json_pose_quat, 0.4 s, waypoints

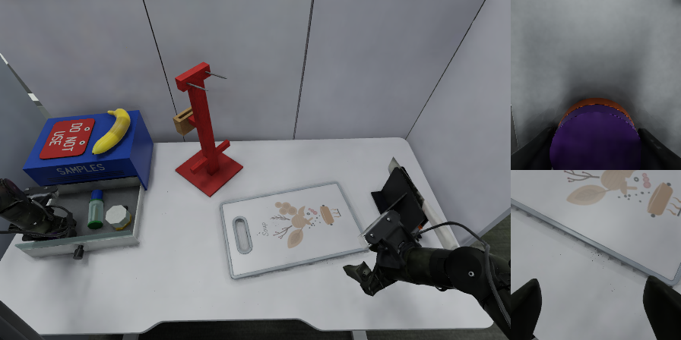R 206 -212 150, 41 38 -83, 66 -75 -1, 69. L 314 512 26, 9 1 -100, 8 -100 0, 56. Camera -11 -10 699, 63 2 -78, 1 -100 -2
{"right": {"position": [0.206, -0.212, 0.150], "rotation": [0.108, -0.895, -0.337, -0.272], "gripper": 0.069}, "left": {"position": [0.314, 0.512, 0.026], "rotation": [0.001, -0.998, -0.038, -0.043], "gripper": 0.056}}

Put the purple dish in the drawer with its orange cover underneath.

{"right": {"rotation": [0.107, -0.895, -0.337, -0.272], "gripper": 0.070}, "left": {"position": [0.314, 0.510, 0.025], "rotation": [0.002, -0.999, -0.033, -0.040], "gripper": 0.067}}
